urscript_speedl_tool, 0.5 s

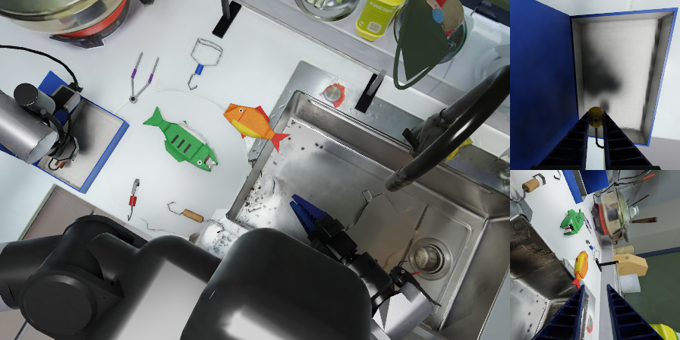R 80 889 107, -67 18 72, 7 -95 30, 31. L -426 941 241, -12 98 17, 86 19 -47, 19. Camera 1203, 0 98 19, 100 0 0

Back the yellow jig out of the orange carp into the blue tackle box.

speedl(in_tool([0.000, 0.000, 0.000, 0.00, 0.00, 0.00]), a=5) # right
rq_move(176) # right
speedl(in_tool([-0.001, 0.005, 0.038, 0.04, -0.09, 0.03]), a=5) # left
rq_move(255) # left
